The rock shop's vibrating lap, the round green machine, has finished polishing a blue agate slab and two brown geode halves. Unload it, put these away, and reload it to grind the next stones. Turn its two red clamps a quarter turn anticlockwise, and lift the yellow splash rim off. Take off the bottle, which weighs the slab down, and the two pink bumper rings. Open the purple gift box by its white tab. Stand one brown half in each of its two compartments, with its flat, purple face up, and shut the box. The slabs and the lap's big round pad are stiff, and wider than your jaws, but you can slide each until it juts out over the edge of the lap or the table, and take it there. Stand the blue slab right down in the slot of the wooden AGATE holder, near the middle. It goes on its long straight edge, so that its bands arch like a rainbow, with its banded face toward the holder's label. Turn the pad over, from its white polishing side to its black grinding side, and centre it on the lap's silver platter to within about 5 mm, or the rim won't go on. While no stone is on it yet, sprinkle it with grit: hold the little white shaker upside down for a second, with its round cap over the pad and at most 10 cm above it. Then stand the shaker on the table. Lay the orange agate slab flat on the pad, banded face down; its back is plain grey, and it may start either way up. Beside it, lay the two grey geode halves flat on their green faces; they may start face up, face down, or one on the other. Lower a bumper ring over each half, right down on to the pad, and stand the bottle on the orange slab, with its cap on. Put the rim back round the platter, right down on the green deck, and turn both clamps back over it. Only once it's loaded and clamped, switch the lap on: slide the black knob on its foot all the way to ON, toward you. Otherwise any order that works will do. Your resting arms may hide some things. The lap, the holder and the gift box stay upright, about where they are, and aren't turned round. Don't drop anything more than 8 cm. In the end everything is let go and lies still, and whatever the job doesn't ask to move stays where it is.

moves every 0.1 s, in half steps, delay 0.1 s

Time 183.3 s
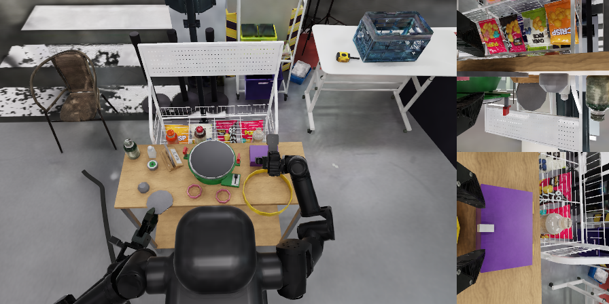C557 R551796431499579562600500501058e586768331 L419816373531500595500400500045e380755253

L500502500500500500460
L500502500500500500478
L500502500500500500492
L500500500500500500494
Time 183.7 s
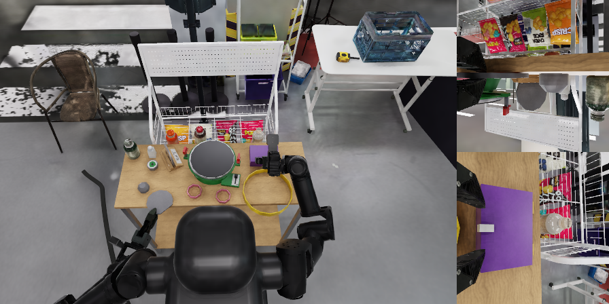C557 R551796431499579562600500501058e586768331 L419816373531500595500400500007e379755253

L500500500500500500494
L500500500500500500494
L500470500
L500438500
L516404507
L527390512
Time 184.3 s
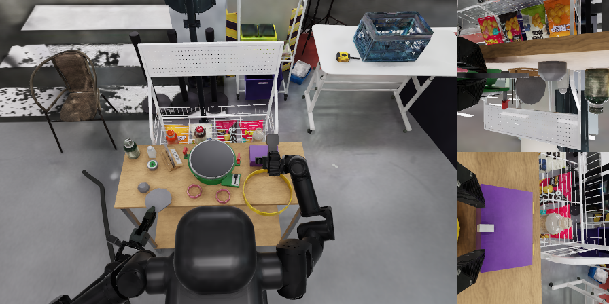C557 R551796431499579562600500501058e586768331 L419808373530501595501400501007e377750252

L547392521502504496494
L563402528e507498486
L568436530e514528499
L566458534
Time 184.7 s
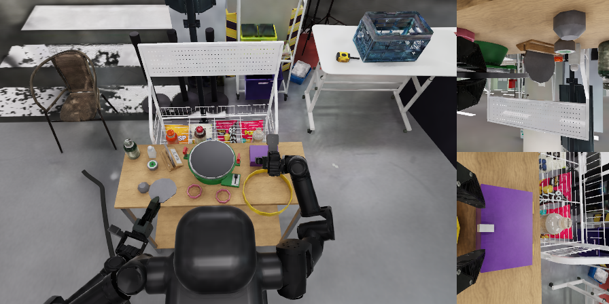C557 R551796431499579562600500501058e586768331 L428790378532502595500400502007e376746250

L566474534
L543480520
L543486520
L556494529502502500494
